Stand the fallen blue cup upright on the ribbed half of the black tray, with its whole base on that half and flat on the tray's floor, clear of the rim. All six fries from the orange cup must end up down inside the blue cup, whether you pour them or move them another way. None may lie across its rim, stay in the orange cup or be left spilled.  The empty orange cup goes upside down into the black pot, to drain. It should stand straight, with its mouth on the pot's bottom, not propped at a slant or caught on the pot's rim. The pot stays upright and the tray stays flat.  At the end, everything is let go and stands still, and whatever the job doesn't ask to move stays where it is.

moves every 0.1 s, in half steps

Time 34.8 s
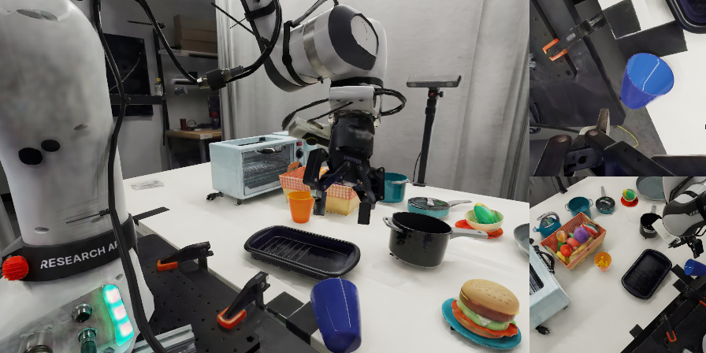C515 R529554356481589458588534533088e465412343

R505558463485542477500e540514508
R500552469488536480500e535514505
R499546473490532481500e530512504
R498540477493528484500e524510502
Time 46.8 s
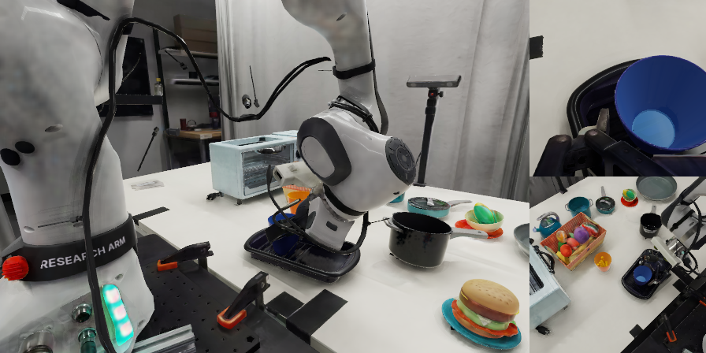C515 R507581404455563563582503556088e494429347

R538440448
R550418437
R547412474
R543414517
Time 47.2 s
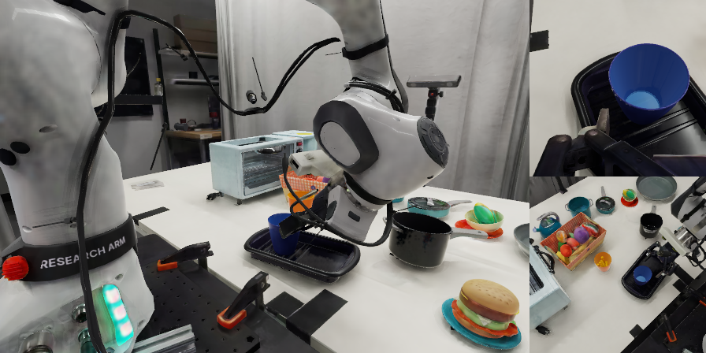C515 R515573397456565562583503556088e490425342

R529430543
R520452566502496501500
R519470581
R518480588
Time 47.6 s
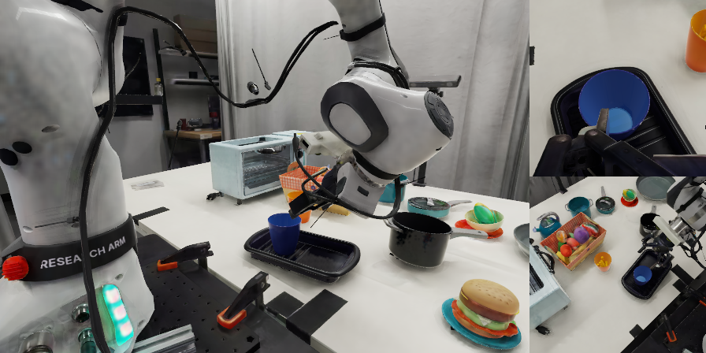C515 R520566405456565562583502556088e488423344

R524490593503498500500
R531500594
R535508592
R537514590
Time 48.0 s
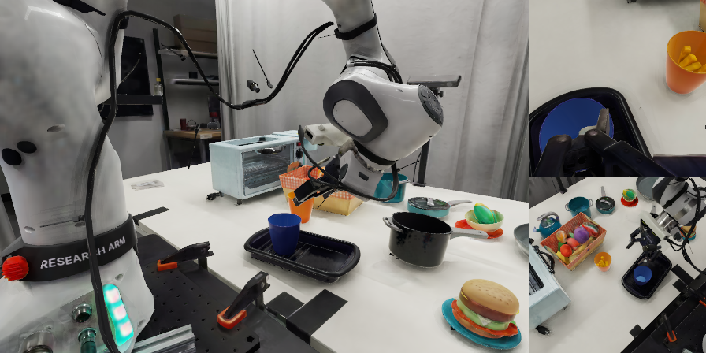C515 R524564418455565561581502558088e489425348

R535518586
R531520578
R527518567
R523516553
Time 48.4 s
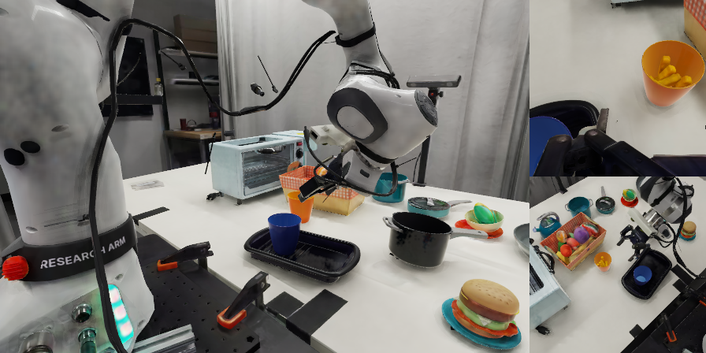C515 R527566428455565561581502558088e493429351

R520514545
R518512538504504498500
R513510534
R511508533
